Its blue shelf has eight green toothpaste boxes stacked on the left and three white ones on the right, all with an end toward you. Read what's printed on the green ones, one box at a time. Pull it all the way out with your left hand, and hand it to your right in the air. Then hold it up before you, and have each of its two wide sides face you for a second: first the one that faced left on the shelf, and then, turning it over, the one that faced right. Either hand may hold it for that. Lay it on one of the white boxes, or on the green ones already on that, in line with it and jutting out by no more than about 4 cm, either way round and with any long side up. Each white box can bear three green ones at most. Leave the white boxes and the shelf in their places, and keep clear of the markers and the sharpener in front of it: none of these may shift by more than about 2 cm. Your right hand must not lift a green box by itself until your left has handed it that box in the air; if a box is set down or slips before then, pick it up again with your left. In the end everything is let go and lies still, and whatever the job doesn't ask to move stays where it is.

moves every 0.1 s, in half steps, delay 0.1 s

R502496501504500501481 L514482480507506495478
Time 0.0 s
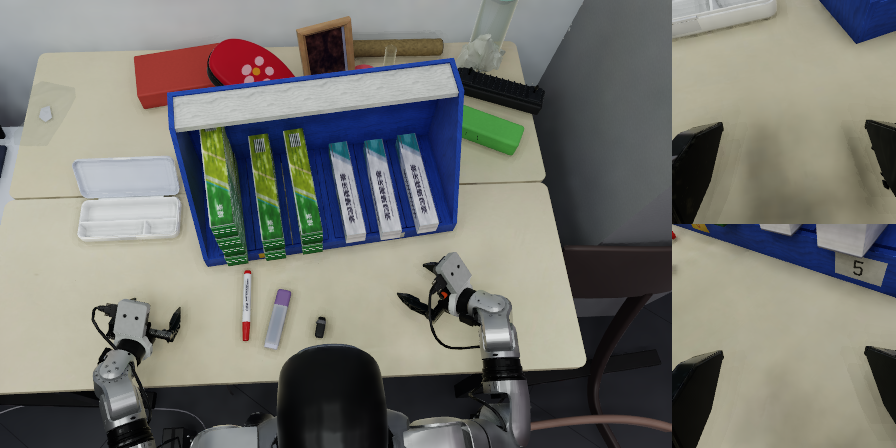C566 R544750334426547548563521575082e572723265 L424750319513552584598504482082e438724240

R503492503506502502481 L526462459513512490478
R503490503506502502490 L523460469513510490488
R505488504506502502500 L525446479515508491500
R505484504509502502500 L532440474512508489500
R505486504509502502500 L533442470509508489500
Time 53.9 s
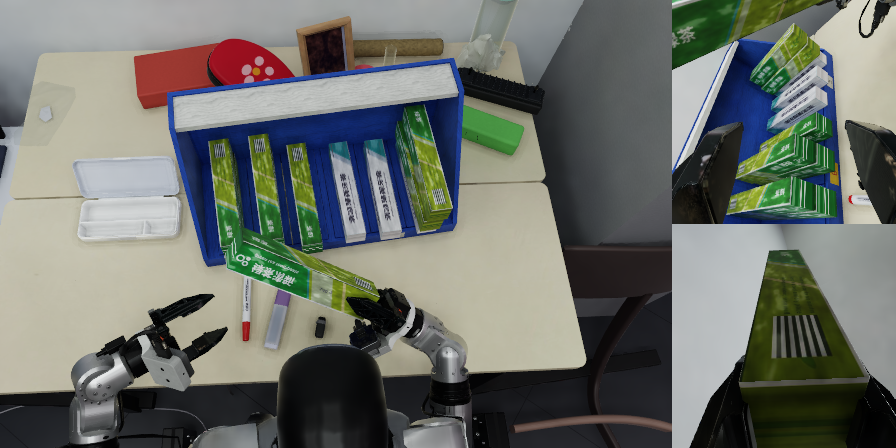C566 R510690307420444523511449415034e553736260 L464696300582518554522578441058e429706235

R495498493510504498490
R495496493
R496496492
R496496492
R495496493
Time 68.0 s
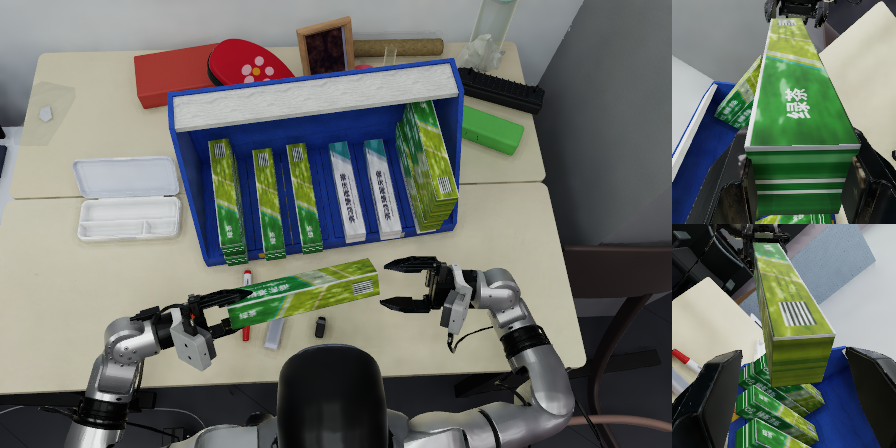C566 R523695314400495494501420560060e581703273 L476695303593516532509575435034e426702247

R489508494497486497500 L489480488509512508490
R493508496494490498500 L489480494508508506490
R497508500493496499500 L492482501
R500508503490500502500 L493482505
R502506504490500502500 L493482505504498495490
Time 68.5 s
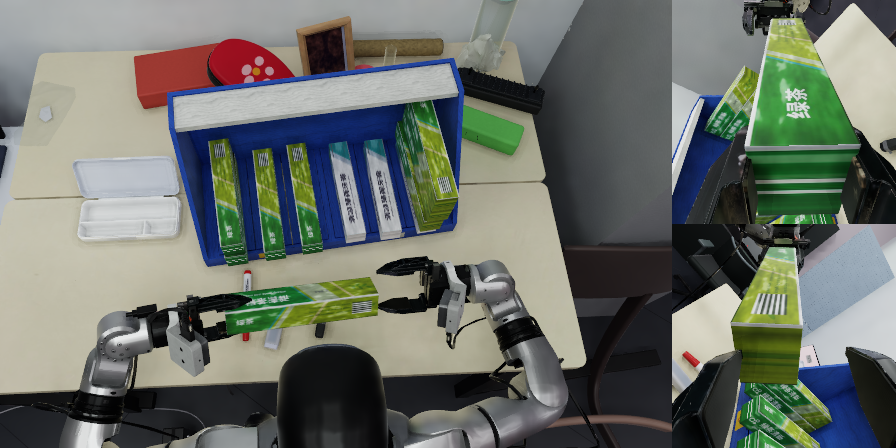C566 R521695313401498487494418557060e580703275 L476695300594521525499577437034e425700248

R500506503490500502500 L493484505504498495490
R500506503490502502500 L493484505504496495490
R500504503493502502500 L496488505
L497490503
L499494502
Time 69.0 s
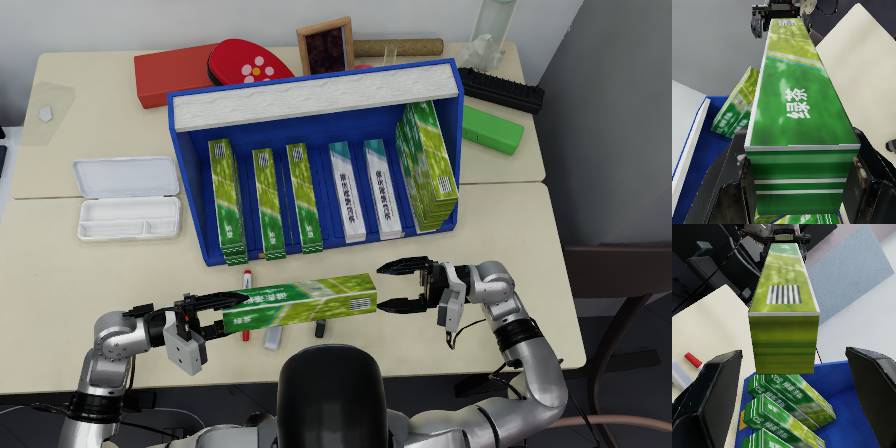C566 R521696313401497487495420560060e579703275 L475693301594519527501578438035e425700248

hold
hold
hold
hold
R481500498 L519502505
R464498494499498502500 L538504508
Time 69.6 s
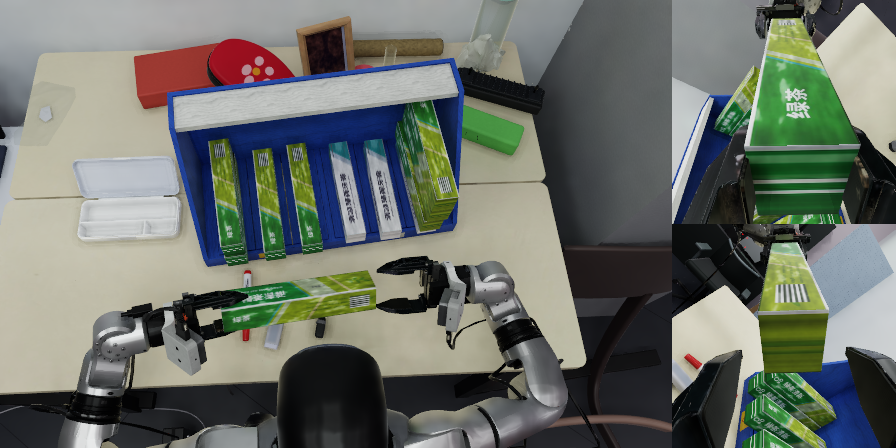C566 R520696313401495488497421561060e579704276 L475692301594518528503579438035e425700248

R461502491 L542510506
R467502493 L533512504
R480502496501498498465 L519510502
R488502498501498498465 L510508500
R496500499503500497479 L504506501
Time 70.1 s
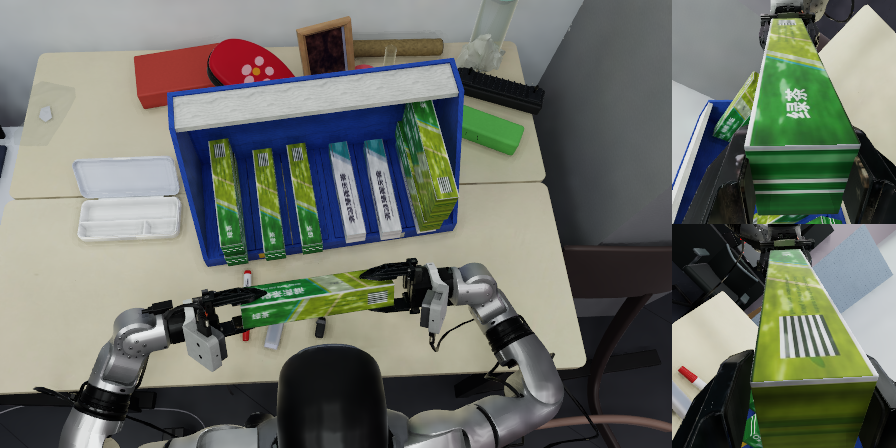C566 R515696312401494487497421562036e579704276 L482694302594519527502578438035e425698250

R497502497503498497489 L503502503
R497500497503498497491 L502502501500500500525
R495500496503498500491 L503502500500500500525
R503500497503498500491 L482502493499502502516
R512496502 L459500490
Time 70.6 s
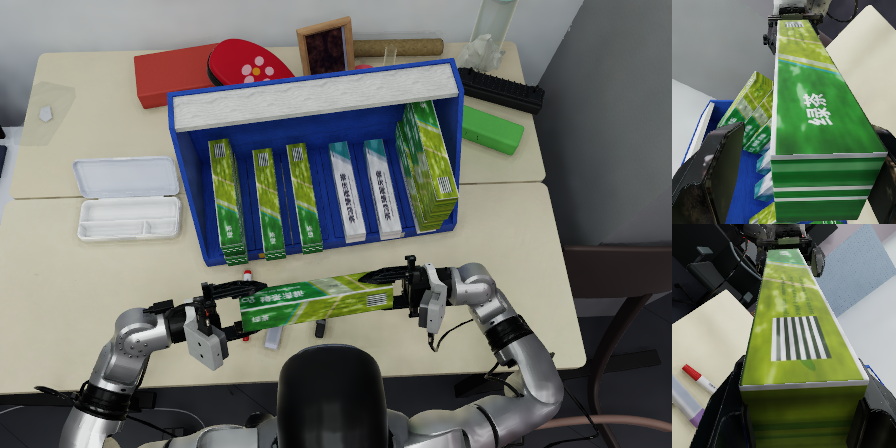C566 R514697312401496486494421562034e579705276 L482694302594519527502578438058e425699249

R505488504504514511490 L436498489500492500500
R493480505502524520490 L434498490502486501500
R490480500504520517490 L454500490503488503500
R488476498508520519490 L462502492503482503500
R492474504507524524490 L465510492500476503500
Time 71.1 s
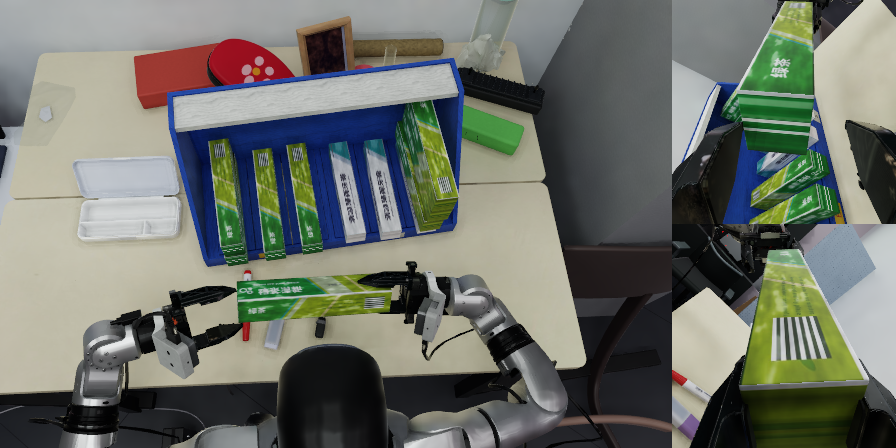C566 R514695312401486498510422561034e580706273 L470693300592517536509578439059e426702243

R490484497508520519490 L468512495499474504500
R487480497510520526490 L477512497501474506500
R485482496510520529490 L480514499500474503500
R491486495508516522490 L487512500500480503500
R492488494511516522490 L494508501500490503500
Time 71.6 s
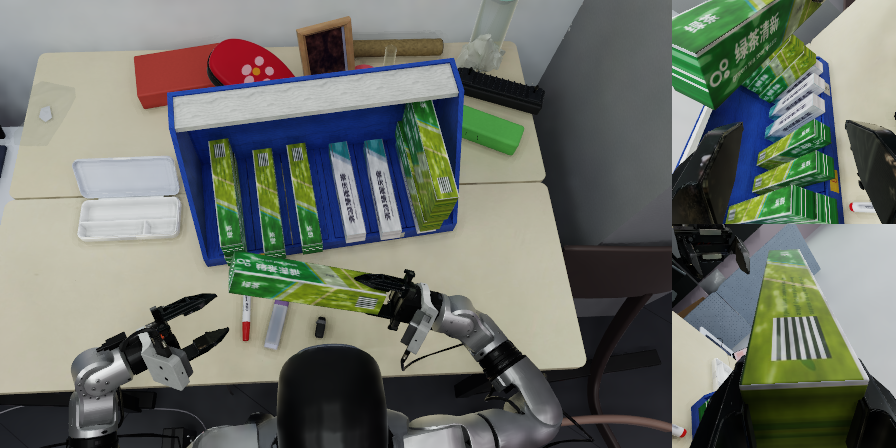C566 R512692312406469512533423555034e578712269 L465696300583517553521578442059e429706236

R491488492513518529490 L498506499
R492492494511512524490 L498506499
R494496492514512524490 L498506499
R493498489514514530490 L498506499
R495498491512510523490 L498506499
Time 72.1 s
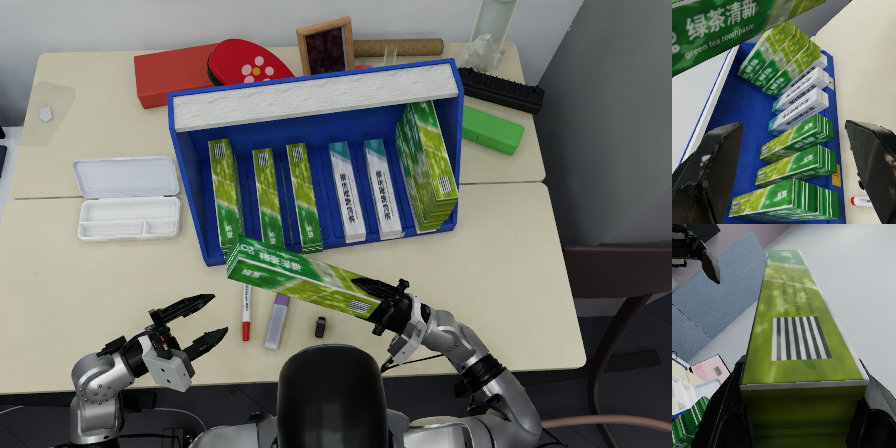C566 R510691311417448520555429544034e573721266 L465696300582518554521579442059e429706235

R498502493542528499490
R501502496574550483490
R500500497594566476490
R498504499598572472490
R498506499598574472490e435540485
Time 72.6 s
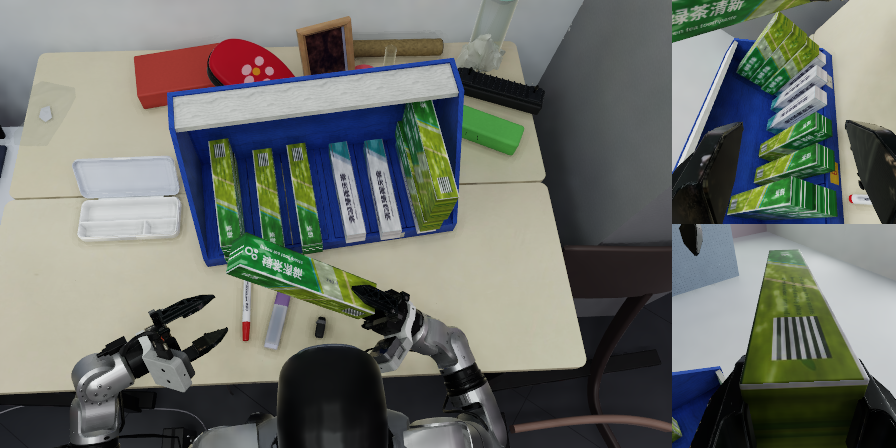C566 R510689309420443521554418483034e563731263 L465696300582519554521579442059e429706235

R498506496599572470490
R498508499598574469490
R496510499598574469490
R497506500563548479490
R495502496530522488490e499500494
